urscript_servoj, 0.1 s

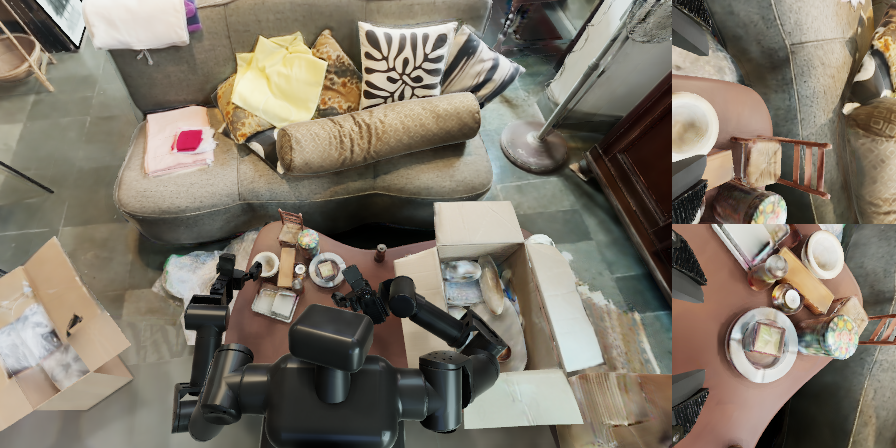R joints -27 -41 50 -128 -89 56 -57, 353 -27 225, 48 34 -81, 56 -83 -2, 60. L joints 16 24 15 -123 20 50 -12, 461 349 215, 80 -11 -59, -16 -99 -3, 82. Camera -32 -10 1491, 45 2 -89, 3 -100 0
servoj([-0.4673, -0.7114, 0.8762, -2.2367, -1.5599, 0.9708, -0.9944]) # right
rq_move(69) # right
servoj([0.2713, 0.4215, 0.2616, -2.1488, 0.3521, 0.8801, -0.2112]) # left
rq_move(0) # left

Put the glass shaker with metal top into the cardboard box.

servoj([-0.4802, -0.6519, 0.9255, -2.1868, -1.4741, 0.9733, -0.9423]) # right
rq_move(71) # right
